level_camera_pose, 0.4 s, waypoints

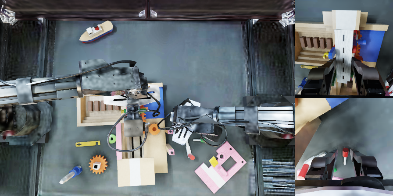R 154 671 -21, 31 94 -15, 42 1 91, 27. L -51 562 63, -11 99 -10, 99 12 7, 28. Camera 699, 0 99 12, 100 0 0
R539668245531594485542501591027 L487641266489599490599512507028

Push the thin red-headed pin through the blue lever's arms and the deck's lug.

R540671244532593485542500591028 L487641266489599490599512508000
